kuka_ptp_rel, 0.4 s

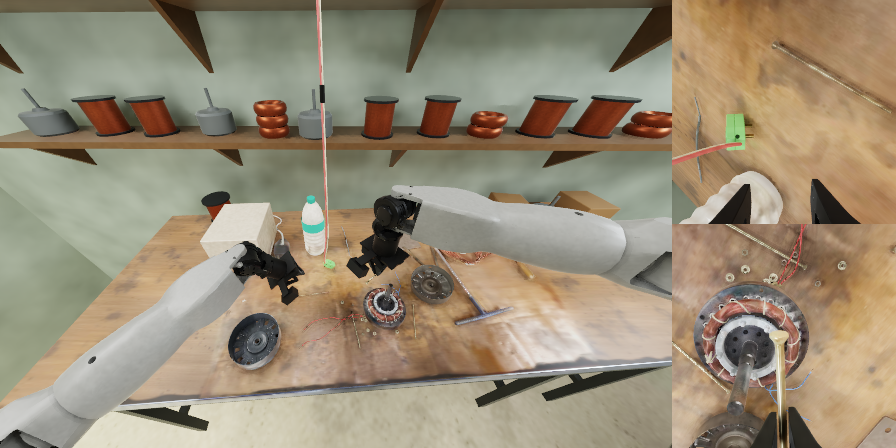R joints -83 -42 88 112 4 -32 88, 488 -53 225, 0 3 -100, 78 62 2, 6. L joints 22 54 -33 -111 -36 -26 58, 553 184 118, 34 -49 -80, -33 74 -59, 29. Torso joints -67. Base. Camera 155 62 672, 77 0 -64, 0 -100 0

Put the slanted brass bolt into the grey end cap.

R: PTP_REL {A1 -2.47, A2 -7.22, A3 3.71, A4 2.17, A5 -1.21, A6 9.13, A7 -2.38}
R: GRIP(0.0)
L: PTP_REL {A1 8.90, A2 -6.19, A3 -7.72, A4 1.36, A5 0.52, A6 -5.06, A7 13.68}
L: GRIP(30.2)
